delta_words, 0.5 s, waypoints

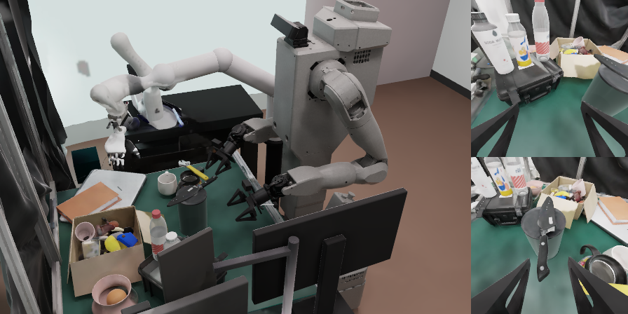R -101 1156 1591, -59 49 -64, -73 1 69, 57. L -6 1161 1324, -88 35 -33, -35 -1 94, 89. Camera 1388, 0 56 83, 100 0 0

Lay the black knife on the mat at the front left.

R right 4 down 3 near 15 tipaway 1 ccw 2 tipright 1 close 1 L close 1
